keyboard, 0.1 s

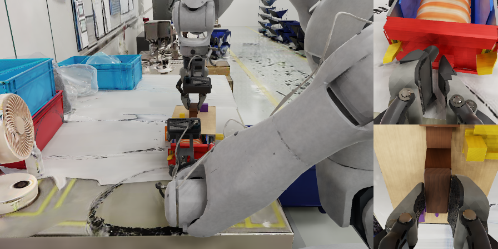R 19 300 869, 0 100 -1, -100 1 8, 23. L 5 373 679, -6 23 97, 100 -1 7, 0. Camera 400, 0 38 93, 100 0 0

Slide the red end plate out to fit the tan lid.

R> a1 s10 x23
